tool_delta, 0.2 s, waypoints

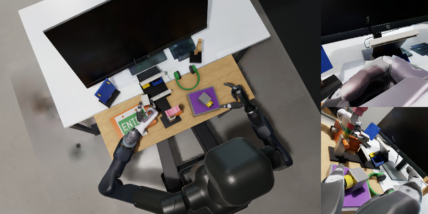R 306 1280 313, -99 8 10, 4 -55 84, 98, tips 19 63 174, 20 177 182, 0 92 117, -19 97 120, -36 104 117. L -77 1336 291, -21 10 97, 97 16 19, 44, tips -4 88 165, -3 150 177, 10 97 113, 24 100 112, 41 104 109. Camera 1456, 0 98 20, 100 0 0

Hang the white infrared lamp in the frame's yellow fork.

L500500500500500500502t500500500i500499500
